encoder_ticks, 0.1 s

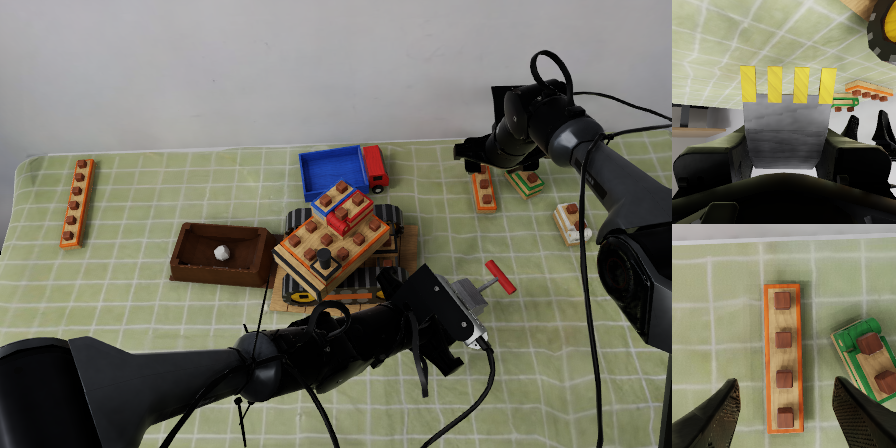R joints 10 129 -106 -7 51 18, 529 -218 72, 35 0 -94, -1 -100 0, 57. L joints -56 105 -55 2 -15 -1, 265 -119 115, 44 -71 -54, 86 52 2, 41. Camera 13 -3 711, 54 5 -84, 1 -100 -5
2159,3516,838,1973,2628,2256,57,1416,3247,1422,2072,1882,2039,41

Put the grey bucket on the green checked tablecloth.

2160,3517,837,1967,2628,2260,57,1384,3330,1437,2050,1741,2053,27
